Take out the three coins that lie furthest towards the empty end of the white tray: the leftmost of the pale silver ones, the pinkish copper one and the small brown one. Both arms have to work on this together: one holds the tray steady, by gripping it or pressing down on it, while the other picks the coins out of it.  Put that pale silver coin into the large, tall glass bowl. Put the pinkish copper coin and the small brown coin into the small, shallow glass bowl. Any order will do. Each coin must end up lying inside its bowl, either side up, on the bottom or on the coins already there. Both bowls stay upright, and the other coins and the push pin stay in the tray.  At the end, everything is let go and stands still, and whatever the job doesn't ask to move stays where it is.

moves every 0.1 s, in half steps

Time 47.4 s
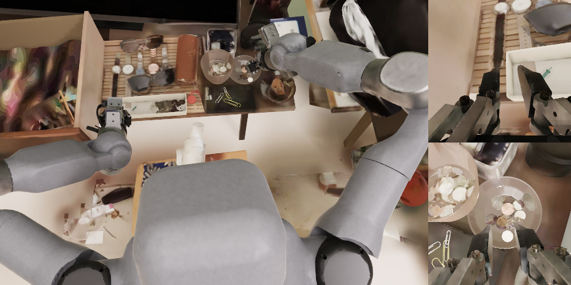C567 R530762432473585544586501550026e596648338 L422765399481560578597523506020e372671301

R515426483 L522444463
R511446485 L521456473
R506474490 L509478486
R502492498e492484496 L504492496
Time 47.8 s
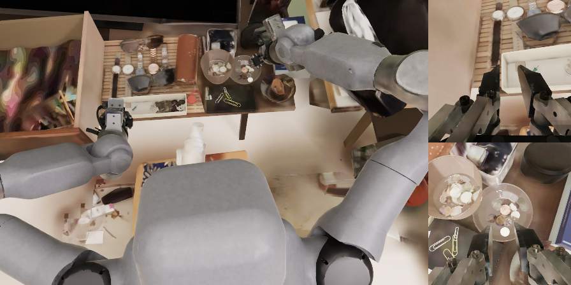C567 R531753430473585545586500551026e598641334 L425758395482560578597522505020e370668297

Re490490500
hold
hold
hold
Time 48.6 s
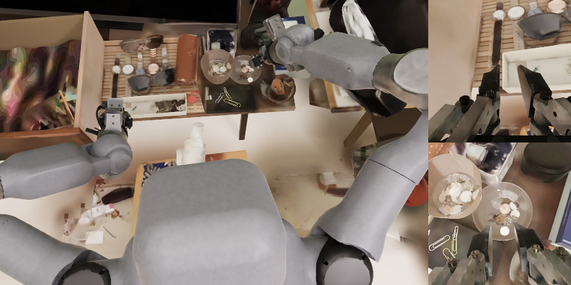C567 R531753430474585545586500551026e597640334 L425758394482560578597522505020e370668297

hold
hold
hold
hold
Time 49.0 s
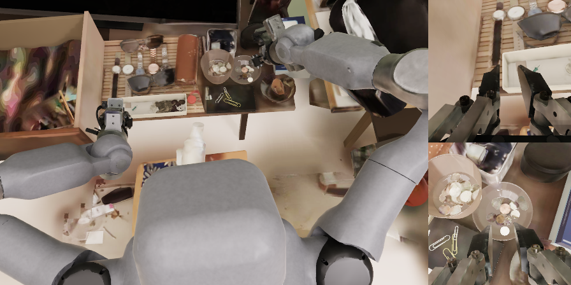C567 R531753430474585545586500551026e597640334 L425758394482560578597522505020e370668297

hold
hold
hold
hold
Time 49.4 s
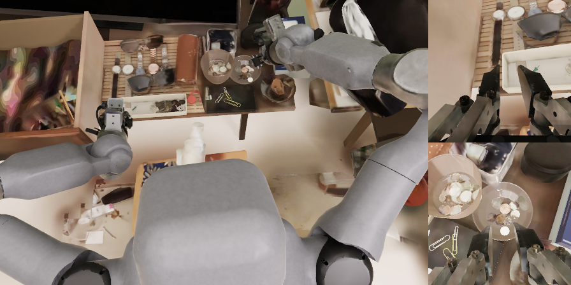C567 R531753430474585545586500551026e597640334 L425758394482560578597522505020e370668297

done
